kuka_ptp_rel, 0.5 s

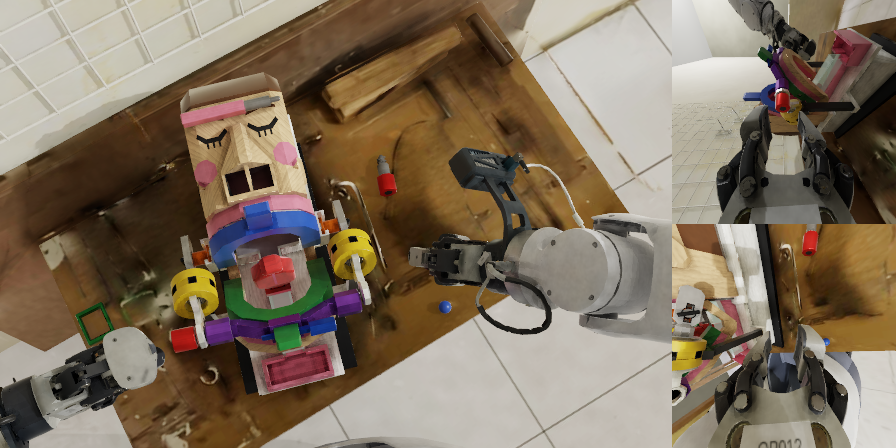R joints -36 -32 -18 -96 37 9 3, 368 -154 115, 38 52 -76, -12 -79 -60, 31. L joints 72 -47 -25 -62 123 47 59, 320 152 223, 17 -98 -3, -4 3 -100, 36. Camera 175 1 1114, 25 -6 -97, -25 -97 0

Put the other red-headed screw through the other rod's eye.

R: PTP_REL {A1 2.25, A2 -11.03, A3 0.86, A4 11.47, A5 -2.63, A6 10.45, A7 3.63}
R: GRIP(32.0)
L: GRIP(36.3)
